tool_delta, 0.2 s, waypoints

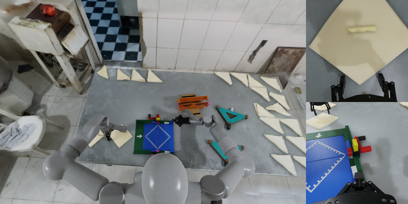R 159 1161 482, -91 38 19, 21 0 98, 0. L -327 1210 387, 0 100 0, -1 0 -100, 69. Camera 1227, 0 87 49, 100 0 0

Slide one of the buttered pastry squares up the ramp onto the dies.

R500500500 L500500503500500500501
